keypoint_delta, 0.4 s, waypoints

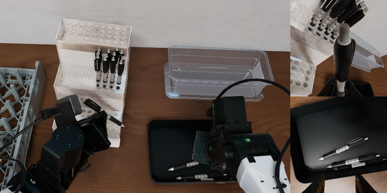R 213 716 316, -2 92 40, 99 8 -14, 32. L -38 660 364, 37 30 88, 73 -68 -8, 9. Camera 879, 8 84 54, 100 -9 0

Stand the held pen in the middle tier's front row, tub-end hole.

R509506496492504489503496511 L470437553527526475536487491
